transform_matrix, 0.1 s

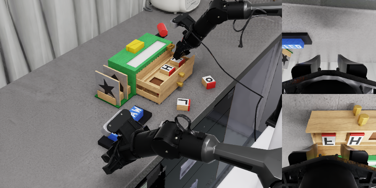R 388 -188 113, 50 3 -86, -5 100 1, 52. L 256 325 117, 74 6 -67, -8 100 0, 40. Camera -188 752 806, 49 -60 -63, -78 -63 0
right matrix: -0.864 -0.049 0.501 0.388 -0.038 0.999 0.031 -0.188 -0.502 0.008 -0.865 0.113; gripper: 0.052
left matrix: -0.663 -0.077 0.744 0.256 -0.053 0.997 0.057 0.325 -0.746 -0.002 -0.665 0.117; gripper: 0.040

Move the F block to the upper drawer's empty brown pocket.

right matrix: -0.861 -0.049 0.506 0.390 -0.037 0.999 0.034 -0.188 -0.507 0.011 -0.862 0.108; gripper: 0.053
left matrix: -0.663 -0.077 0.745 0.256 -0.052 0.997 0.057 0.325 -0.747 -0.001 -0.665 0.117; gripper: 0.041
